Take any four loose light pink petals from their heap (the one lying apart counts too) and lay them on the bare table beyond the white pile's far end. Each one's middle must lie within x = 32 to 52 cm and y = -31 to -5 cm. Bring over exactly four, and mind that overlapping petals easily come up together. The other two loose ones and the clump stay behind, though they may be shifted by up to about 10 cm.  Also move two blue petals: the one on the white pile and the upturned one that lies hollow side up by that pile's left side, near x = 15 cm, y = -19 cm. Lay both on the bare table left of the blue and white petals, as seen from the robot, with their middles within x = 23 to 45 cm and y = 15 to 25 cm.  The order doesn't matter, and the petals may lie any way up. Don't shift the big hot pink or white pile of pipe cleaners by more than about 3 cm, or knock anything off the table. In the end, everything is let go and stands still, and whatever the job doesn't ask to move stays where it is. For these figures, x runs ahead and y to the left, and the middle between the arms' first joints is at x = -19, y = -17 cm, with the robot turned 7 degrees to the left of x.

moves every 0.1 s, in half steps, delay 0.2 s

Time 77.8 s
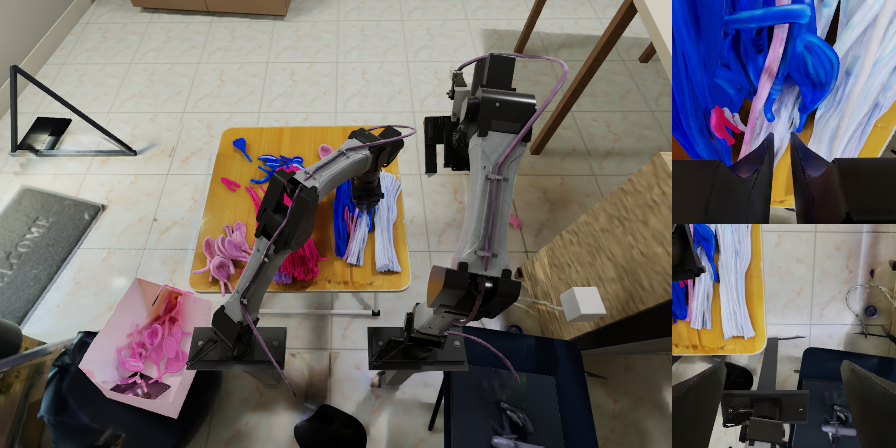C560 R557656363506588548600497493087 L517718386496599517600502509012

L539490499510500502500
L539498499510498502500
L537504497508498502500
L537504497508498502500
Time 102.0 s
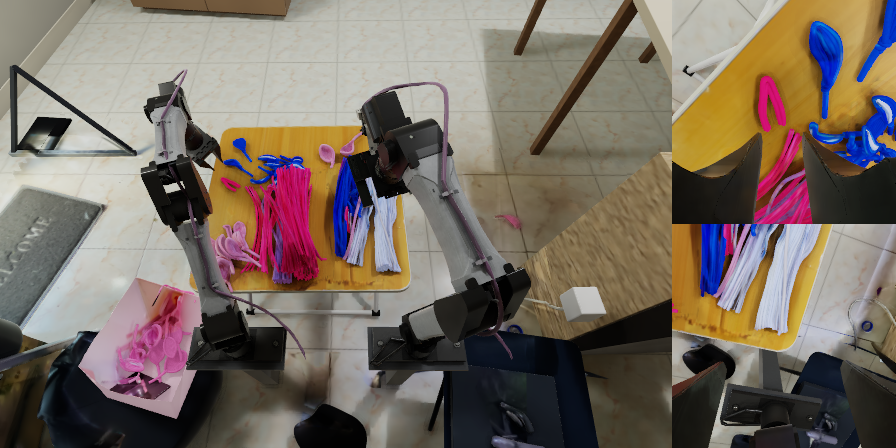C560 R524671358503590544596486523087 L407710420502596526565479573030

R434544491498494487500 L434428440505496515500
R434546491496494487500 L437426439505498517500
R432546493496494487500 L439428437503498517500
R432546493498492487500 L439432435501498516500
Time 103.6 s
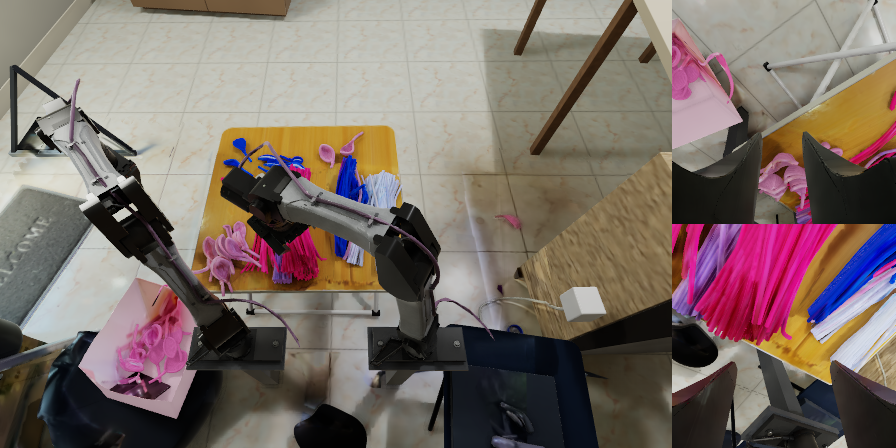C560 R477696349506592539577471557068 L369689383487597520556490582030

R415530496503484494488 L436418441506498522500
R415532496503484494480 L437420439506498522500
R420534495502482492486 L436428443504498521500
R426538494502482492480 L438442443504498521500
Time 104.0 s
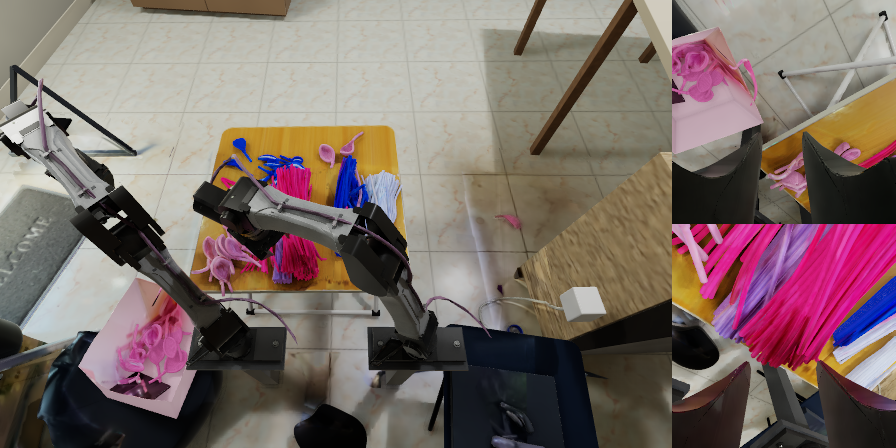C560 R463702347504592538571470564047 L359681374481596521554492584030

R427540496502482492487 L435452445504498523500
R453526499501486494492 L455470461500500518500
R470532506501490494495 L460462466504502521506
R479534512503494496495 L463456468504502521506
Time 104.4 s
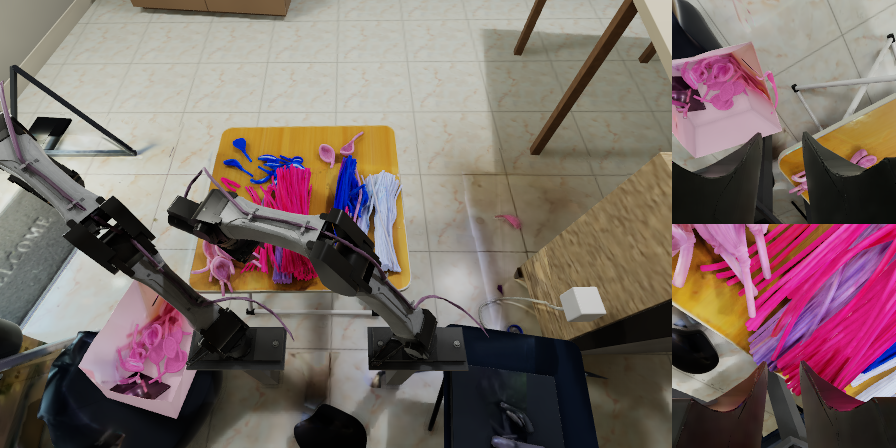C560 R450709345504593538563468571024 L349674364473594522551494586030

R479538514503494496500 L468452463504500519500
R484532511 L478454467505500517500
R488518510 L481448474504500519500
R490506508 L484446479504500519500
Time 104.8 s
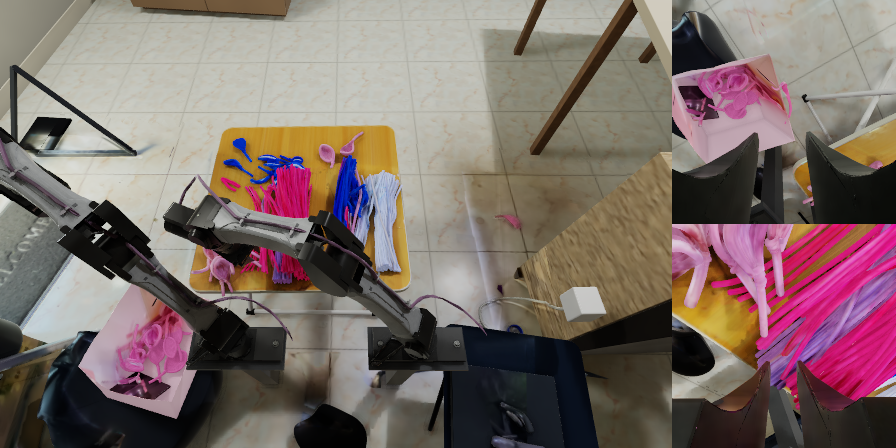C560 R448714346505593537560467573019 L343673359469592523551496586035

R490502508 L486446477506500520500
R490504508 L484444477506500520500
R490504508 L488444477507500518500
R493504507 L494448478505500517500
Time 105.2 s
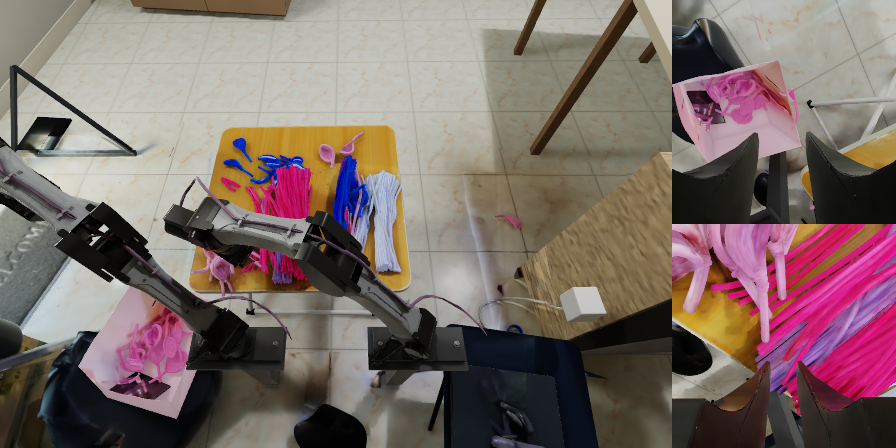C560 R448715347505593538560467573019 L340671357465591524551497586035

R497502504 L493448482505500517500
L493446482505500517500
L497450485505500515500
L498452487505500515500
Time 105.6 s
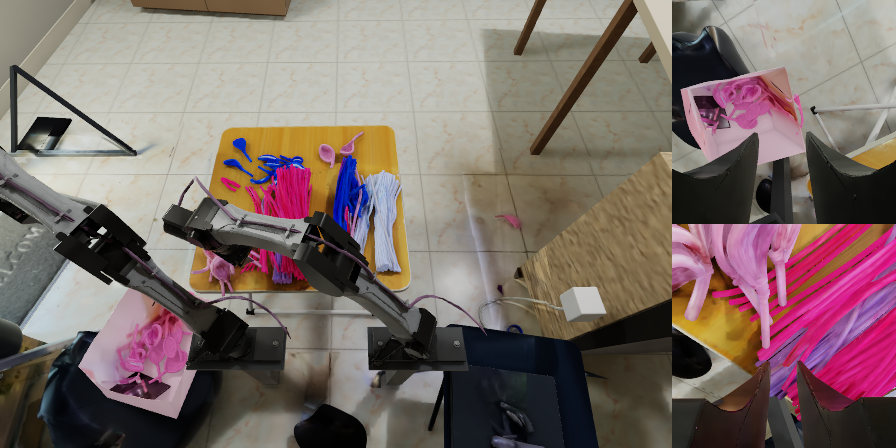C560 R447715347505592538560467573019 L338670356463590524550498586035

L502452490505500515500
L503452493504500513500
L506456491504500511500
L504458491504500513500
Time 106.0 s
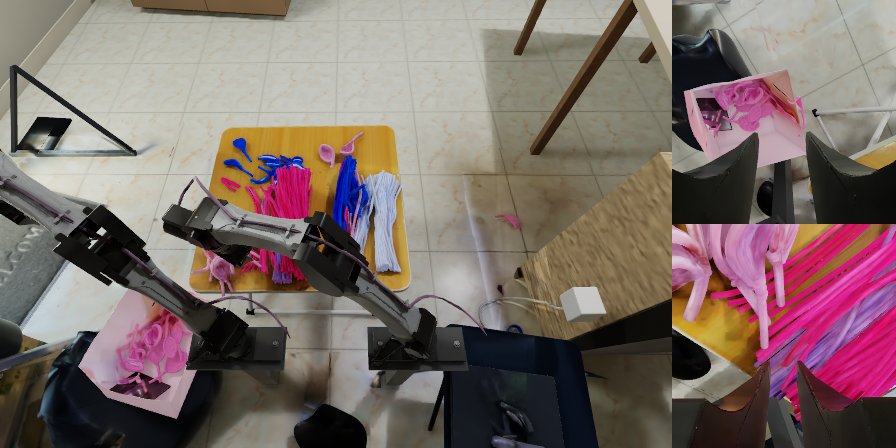C560 R447715348505592539560466573019 L338670355462589524550498587035

L502462492504500511500
L503472493502500509500
L503492494
L500508498
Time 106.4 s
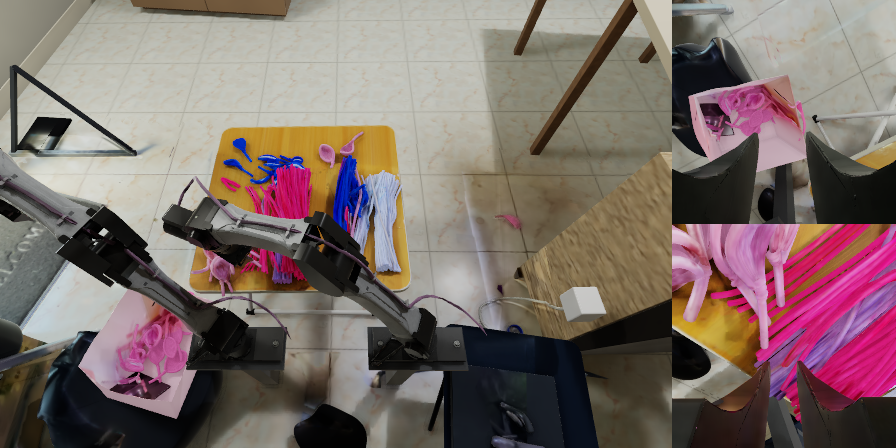C560 R447715348505592539560466573019 L339663354457586527550498586035

L498514500
L498512500
L498508500
L498508500
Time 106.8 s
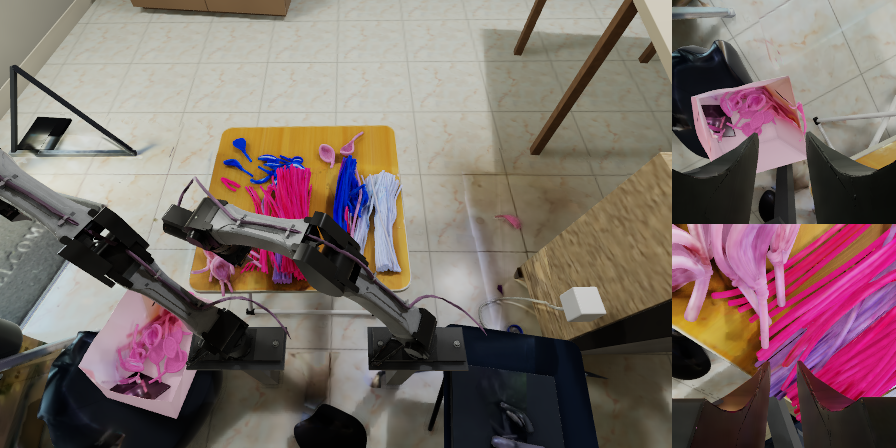C560 R447715347505592539560466573019 L339663354457586526551499586035

L498506500
hold
hold
hold
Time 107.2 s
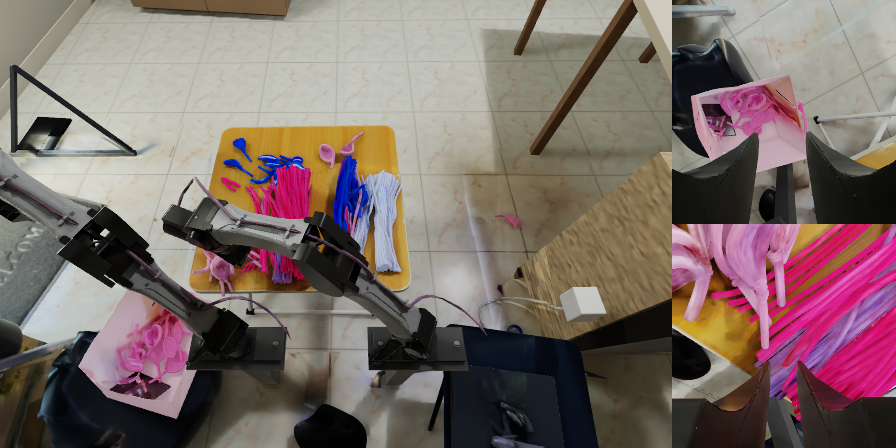C560 R447715347505592539560466573019 L339664354457587526550499586035

R498510489500504500500
R498520479500508500500
R500532482500508500500
R507542487498510498500
R518538493497508493500
R520538500497508493500
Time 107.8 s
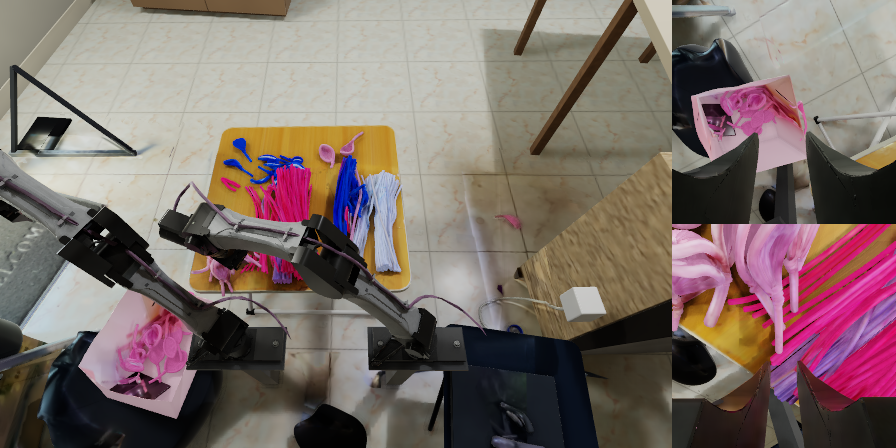C560 R444717345502592540561467572019 L339664354457587526550499586035

R520534504497506495500
R522534504497506493500
R522530502497506493500
R522532502497506493500
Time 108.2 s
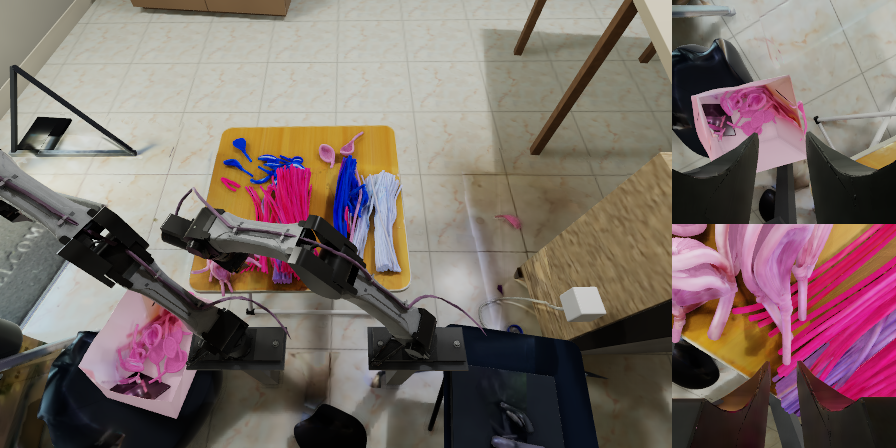C560 R444720345502592540561467572019 L339664354457587526550499586035

R522532504497506493500
R523534507497506493500
R523530507497506493500
R526524505498506491500
